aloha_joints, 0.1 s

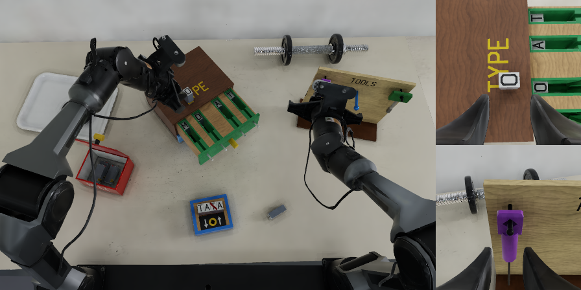R joints 19 87 -39 71 -28 -50, 402 -274 180, 84 -20 -50, -23 -97 0, 26. L joints -20 108 -92 -22 54 45, 423 79 197, 28 -41 -87, -82 -57 0, 36. Camera -1 -4 865, 38 -2 -92, -3 -100 1
[-0.345, 1.878, -1.604, -0.378, 0.948, 0.778, 0.34, 0.334, 1.511, -0.687, 1.238, -0.488, -0.876, 0.25]

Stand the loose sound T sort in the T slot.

[-0.345, 1.878, -1.604, -0.378, 0.948, 0.778, 0.35, 0.338, 1.499, -0.680, 1.259, -0.487, -0.899, 0.26]
